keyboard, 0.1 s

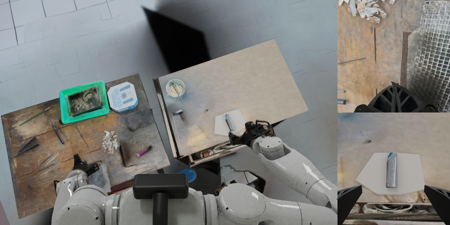R 318 1143 282, -21 81 55, 93 0 36, 88. L -396 1216 148, -15 88 44, 29 47 -83, 0. Camera 1246, -1 95 31, 100 1 0

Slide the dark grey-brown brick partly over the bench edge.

R> z2 L> d2 s7
